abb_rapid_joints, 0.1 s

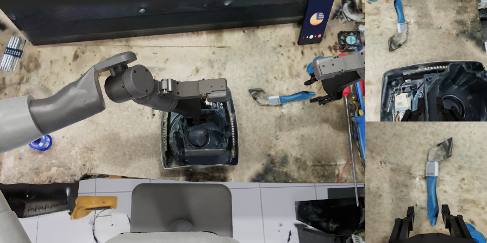R joints 102 63 -117 -70 36 -14 80, 427 -349 95, -7 45 -89, 98 20 3, 42. L joints -88 36 91 -105 -69 46 -28, 362 -68 126, -1 -64 -77, -100 -1 3, 17. Camera 163 -5 866, 23 0 -97, -1 -100 0
T_ROB_R: MoveAbsJ [102.4,62.9,-117.2,-69.6,35.6,-13.6,79.6], vmax, fine, tool0;
T_ROB_R: g_MoveTo 41.9;
T_ROB_L: MoveAbsJ [-87.9,36.2,91.3,-105.0,-68.6,45.5,-28.1], vmax, fine, tool0;
T_ROB_L: g_MoveTo 17.4;

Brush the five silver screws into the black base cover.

T_ROB_R: g_MoveTo 42.9;
T_ROB_L: MoveAbsJ [-87.9,36.1,91.5,-105.0,-68.5,45.9,-28.1], vmax, fine, tool0;
T_ROB_L: g_MoveTo 34.3;
